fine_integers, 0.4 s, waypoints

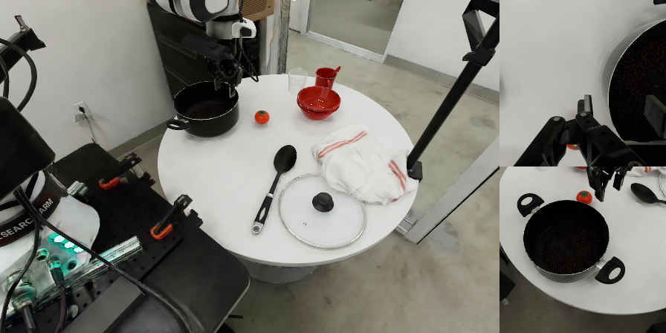R 560 84 205, -5 5 -100, 1 100 5, 56. Camera 63 -427 652, 49 42 -76, 62 -79 -4
56014,8384,20481,-130,-30950,-745,5634

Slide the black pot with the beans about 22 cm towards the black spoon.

57496,9219,14871,-462,-31426,-13,4797
